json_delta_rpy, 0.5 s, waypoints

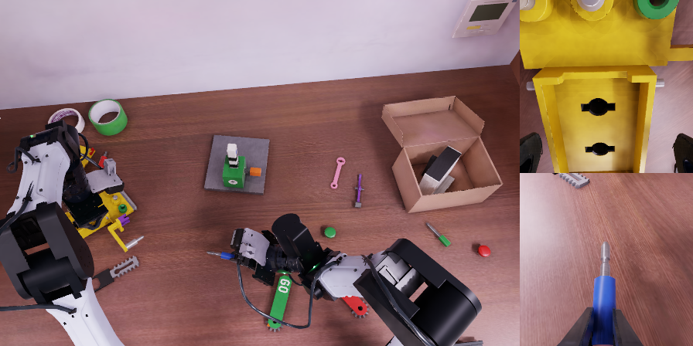R 251 47 56, 25 83 -51, 96 -29 -1, 13. L 388 389 65, -15 16 -98, -81 -59 3, 81. Camera -1 1 919, 47 -3 -88, -9 -100 -2

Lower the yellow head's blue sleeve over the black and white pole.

{"right": {"position": {"x": 0.6, "y": -0.5, "z": 0.0}, "rotation": {"roll": -0.1, "pitch": 0.0, "yaw": -0.2}, "grip": 0.00}, "left": {"position": {"x": -1.4, "y": 5.5, "z": -12.2}, "rotation": {"roll": 0.3, "pitch": -1.2, "yaw": 0.9}, "grip": 0.88}}
